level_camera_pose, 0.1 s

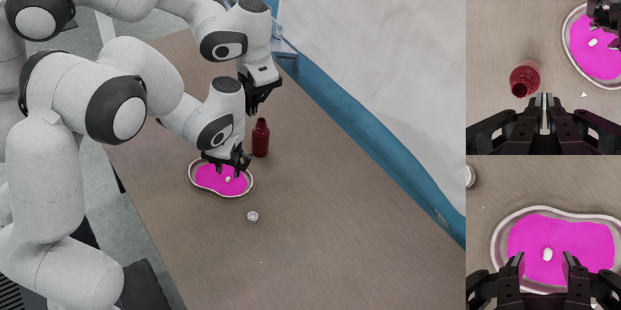R -21 1036 831, 0 100 3, -95 -1 30, 40. L 44 908 945, 1 100 0, -91 1 -42, 4. Camera 1105, -1 76 65, 100 1 0
R495759458500600503405499530040 L511727486501600500409501458004

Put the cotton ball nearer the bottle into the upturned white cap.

R494764462500600500411500545040 L518727490500600500409500459000
